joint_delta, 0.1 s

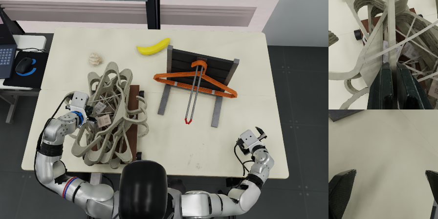R joints -8 -57 -14 41 3 -12 46, 291 -405 86, 79 9 -61, 45 -75 48, 82. L joints -57 75 -13 3 -92 80 10, 343 237 236, 66 -17 -73, -25 -97 0, 5. Camera -11 -45 1102, 38 0 -93, 1 -100 0

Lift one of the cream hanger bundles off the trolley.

R505501496491503497499460 L400493465556525550464495
